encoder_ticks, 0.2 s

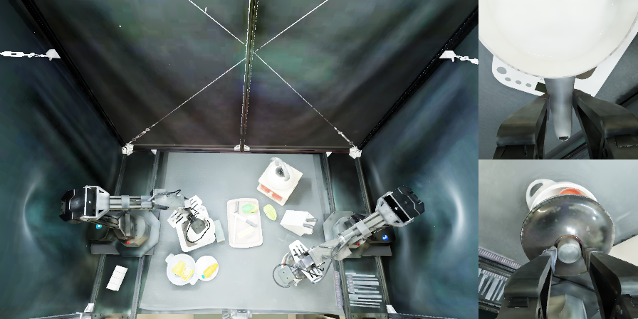R joints 28 -11 29 0 70 -2, -136 -223 143, 0 1 -100, 86 51 0, 26. L joints 12 -14 45 1 58 56, 60 239 83, 1 0 -100, -70 71 -1, 17. Camera -248 43 1250, 45 -2 -89, 0 -100 3
2368,1919,2383,2052,2846,2027,26,2189,1894,2563,2060,2708,2688,17

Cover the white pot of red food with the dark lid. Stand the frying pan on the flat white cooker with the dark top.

2368,1919,2383,2052,2846,2027,0,2185,1910,2582,2054,2679,2689,0
